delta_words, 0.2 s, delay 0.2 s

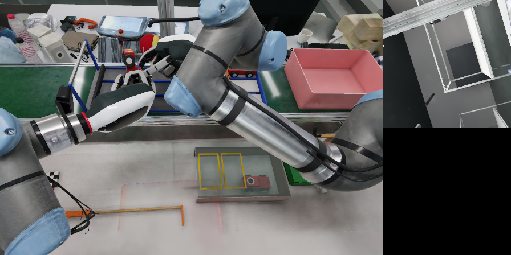R -126 440 457, -90 19 -38, -28 42 86, 38, tips -20 112 195, -18 165 197, -17 126 121, -38 126 106, -58 118 91. L -142 444 433, -18 24 95, 98 12 15, 62, tips 6 98 198, 1 173 199, 8 123 121, 30 123 107, 51 116 93. Camera 823, 4 85 52, 100 -5 0

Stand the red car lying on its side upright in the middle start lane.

R right 0 close 38i500500500 L right 11 up 14 near 58 tipaway 0 open 10t500500500i500500500
